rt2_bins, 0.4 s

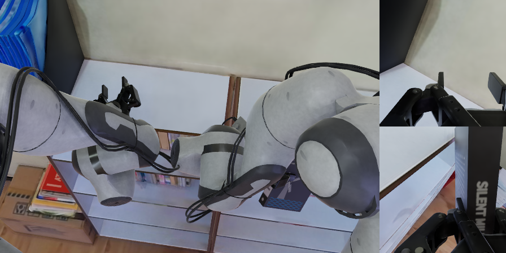R 389 -264 278, 21 -85 -48, -78 -44 44, 28. L 520 229 410, 96 27 -3, 26 -88 40, 59. Camera -102 -70 1210, 54 8 -84, 15 -99 0

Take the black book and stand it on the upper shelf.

0 118 143 110 125 107 155 255 138 162 136 140 137 135 84
